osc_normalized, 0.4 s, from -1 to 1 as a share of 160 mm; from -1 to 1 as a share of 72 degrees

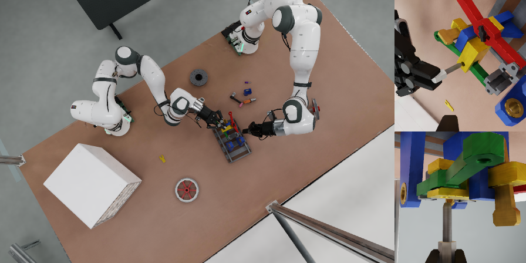R 408 11 183, 89 38 -24, -40 92 0, 15. L 499 81 237, -44 -66 -61, 66 22 -72, 0. Camera 547 -258 1466, -16 9 -98, 56 83 -1

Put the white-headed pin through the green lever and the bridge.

[0.001, -0.001, 0.001, 0.000, 0.000, 0.000, 1.00, 0.000, 0.002, -0.002, 0.000, 0.000, 0.000, 1.00]
